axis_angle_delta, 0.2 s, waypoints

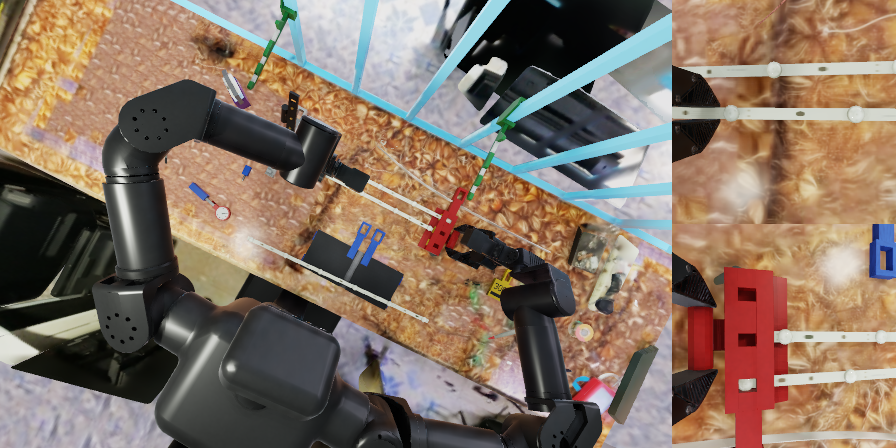R 422 -308 15, -3 35 -94, 100 7 0, 56. L 389 138 31, 0 2 -100, -100 -7 0, 11. Camera 295 32 996, -1 -1 -100, 52 -86 0

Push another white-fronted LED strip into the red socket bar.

right position: 0.0 0.0 0.0; gripper: 1.4
left position: 0.1 -0.3 0.0; rotation: 0.63 -0.35 0.69 0.2; gripper: 0.0
